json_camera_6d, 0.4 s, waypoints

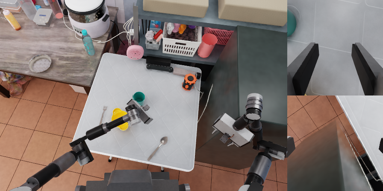R 385 210 1003, -6 48 88, -74 -62 28, 82. L 10 114 1263, 25 18 95, 66 68 -30, 30. Camera 1313, 2 -44 -90
{"right": {"position": [0.385, 0.210, 1.003], "rotation": [-0.673, 0.627, -0.392, -0.737, -0.615, 0.281], "gripper": 0.082}, "left": {"position": [0.010, 0.114, 1.263], "rotation": [0.705, -0.707, -0.052, 0.663, 0.684, -0.305], "gripper": 0.030}}

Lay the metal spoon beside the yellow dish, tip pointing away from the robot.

{"right": {"position": [0.385, 0.210, 1.003], "rotation": [-0.673, 0.628, -0.392, -0.737, -0.615, 0.281], "gripper": 0.082}, "left": {"position": [0.067, 0.244, 1.236], "rotation": [0.637, -0.769, 0.053, 0.733, 0.583, -0.349], "gripper": 0.030}}
